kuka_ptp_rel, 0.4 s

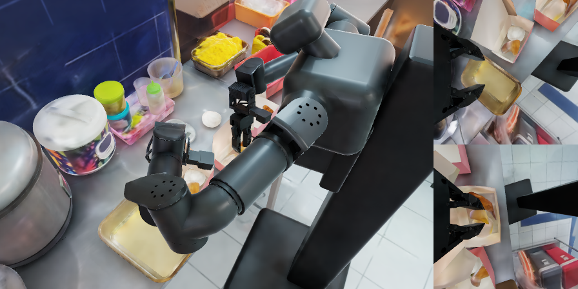R joints -24 -45 59 -112 38 -20 75, 223 -68 84, -17 27 -95, 32 92 21, 37. L joints -115 76 -137 -132 -27 0 -70, 327 306 207, 12 15 -98, -48 87 7, 67. Camera -77 706 1132, 30 -55 -78, -88 -47 0

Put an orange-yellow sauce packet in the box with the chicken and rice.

R: PTP_REL {A1 0.04, A2 0.39, A3 0.35, A4 1.18, A5 0.62, A6 -0.50, A7 -0.78}
R: GRIP(33.4)
L: GRIP(67.5)
